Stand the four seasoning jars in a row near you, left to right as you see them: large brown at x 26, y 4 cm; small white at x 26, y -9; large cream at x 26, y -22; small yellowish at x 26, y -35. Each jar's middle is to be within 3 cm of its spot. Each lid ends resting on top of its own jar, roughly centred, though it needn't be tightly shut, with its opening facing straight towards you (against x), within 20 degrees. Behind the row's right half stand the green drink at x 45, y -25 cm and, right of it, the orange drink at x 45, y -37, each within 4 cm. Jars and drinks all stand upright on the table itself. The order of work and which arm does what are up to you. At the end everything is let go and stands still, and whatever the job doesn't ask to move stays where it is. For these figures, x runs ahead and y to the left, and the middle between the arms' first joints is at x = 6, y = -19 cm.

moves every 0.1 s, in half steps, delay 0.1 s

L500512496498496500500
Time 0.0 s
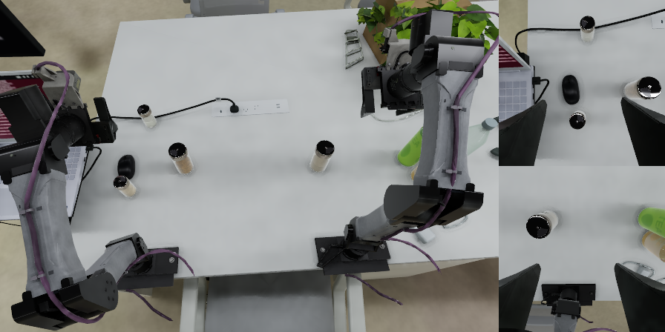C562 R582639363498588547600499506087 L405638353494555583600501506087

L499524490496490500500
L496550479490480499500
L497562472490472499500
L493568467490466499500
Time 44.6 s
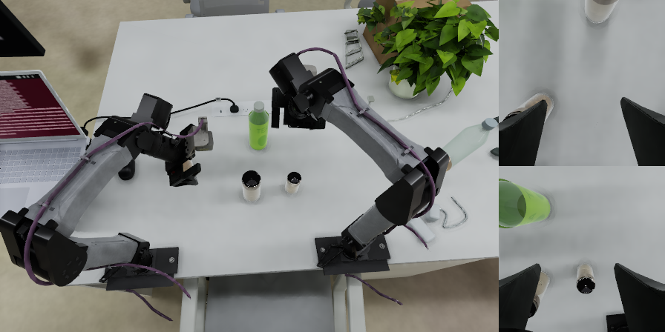C562 R535660367505583555600500492086 L464671339562577511518499402086

R596508472506514497500
R595510474506514497500
R593514474506512497500
R594516472507512495500
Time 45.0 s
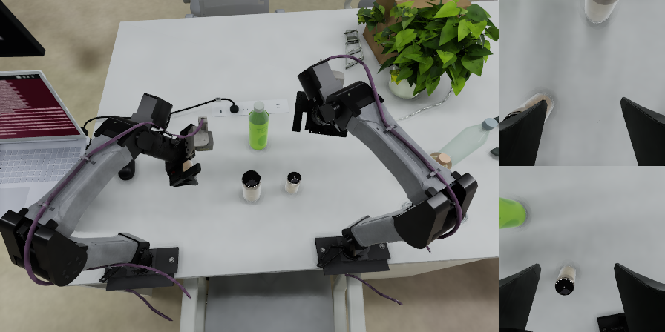C562 R548661365509581558599500483086 L464671339562577511518499402086

R592518470505510494500
R590518471504510496500
R588520471502508496500
R584522469502506498500
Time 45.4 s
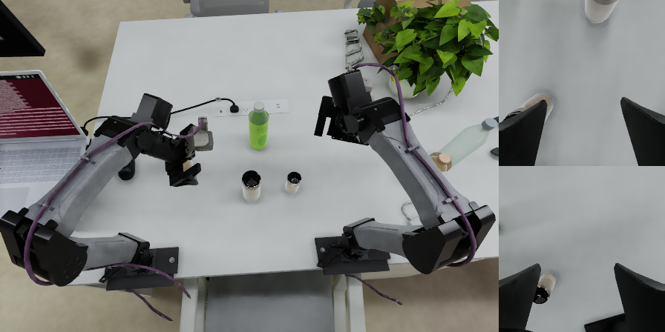C562 R564662362517578561597500474086 L464671339562577511518499402086

R580524468502504498500
R578526468502504498500
R576526468500504498500
R574526468500502498500
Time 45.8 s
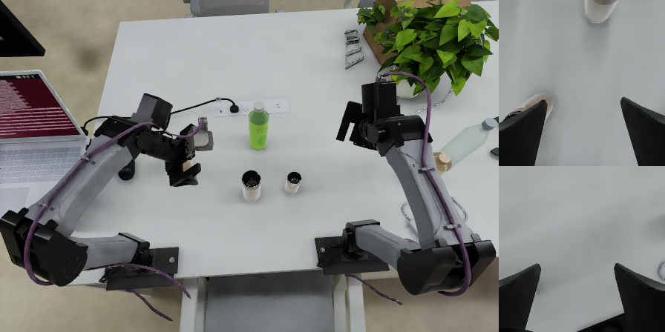C562 R581664358525575562593499464086 L464671339562577511518499402086

R572526469500502500500
R569528471502500500500
R567528473502500500500
R565528473502498500500
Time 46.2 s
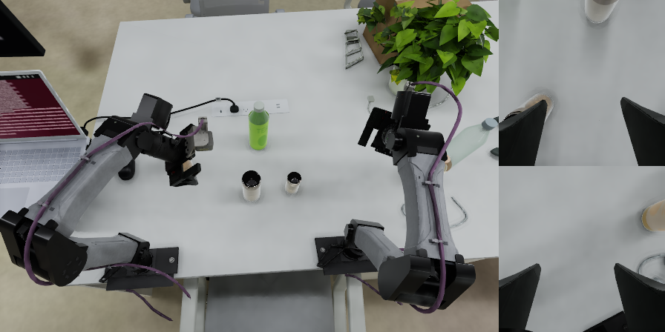C562 R595665355531572562590499456086 L464671339562577511518499402086

R563528475502498500500
R561528476502496500500
R561528476504496500500
R561528478504496500500
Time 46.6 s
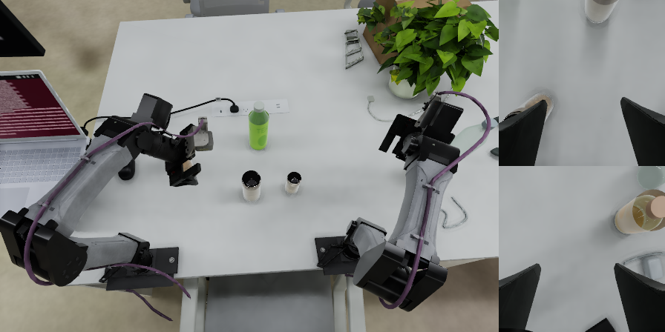C562 R609667351538570561586498449086 L464671339562577511518499402086

R558532480504496502500
R558534482504496502500
R556532484504498504500
R531528489502494504500
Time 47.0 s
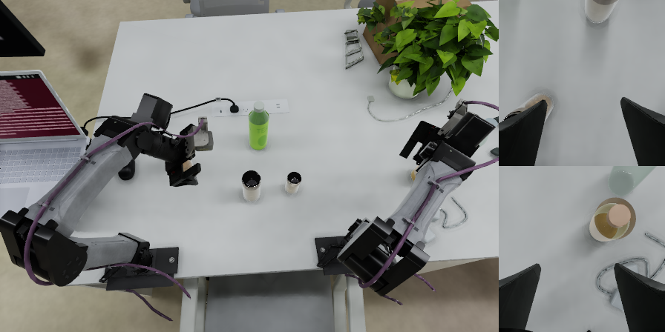C562 R624669347543567560582498443086 L464671339562578511518499402086

R523526492502494504500
R521520494504494502500
R525522493504498502500
R519524494504496504500
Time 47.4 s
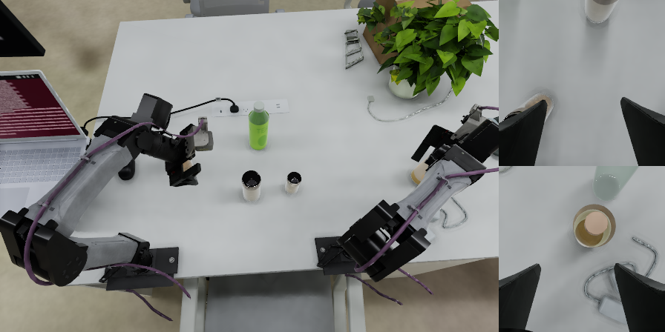C562 R632671345546566560581498441087 L464671339562578511518499402086

R511522495504496504500
R507522495503496506500
R502520496504496504500
R502520496502496504500
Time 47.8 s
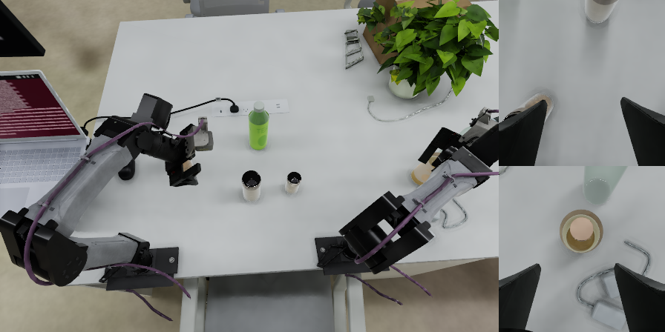C562 R636672344547565560580498440087 L464671339562578511518499402086

R502520496502496504500
R502520496501496506500
R500518498504496504500
R494514499504496504500
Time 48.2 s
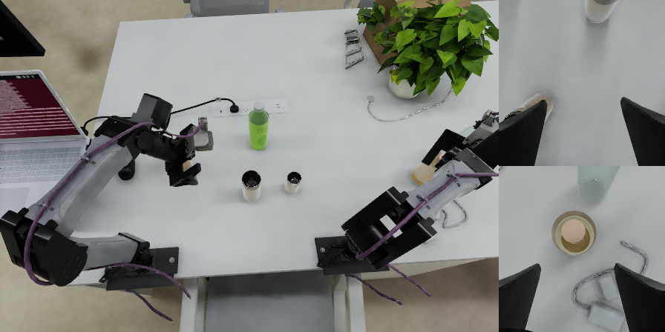C562 R638673343547565559579498439087 L464671339562578511518499402086

R490512501504494504500
R488514501502494504500
R488514501502496504500
R488514501501496506500
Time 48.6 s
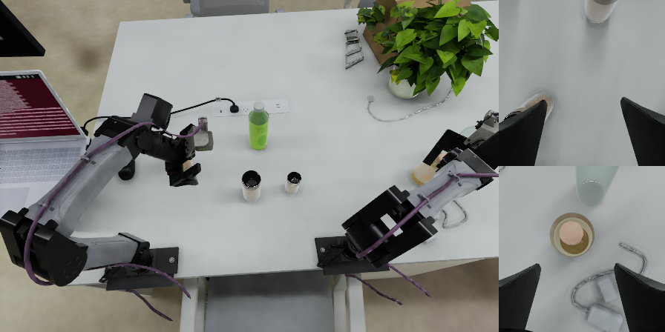C562 R639673344547565560579498439087 L464671339562578511518499402086

R488512501502496504500
R492506499
R494504499
hold
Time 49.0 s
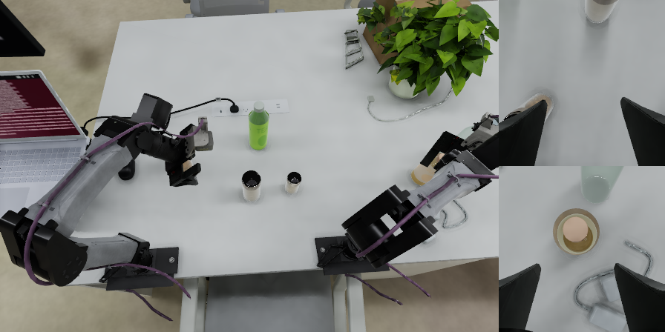C562 R638675344545566561580500440087 L464671339562578511518499402086

hold
hold
hold
hold
hold
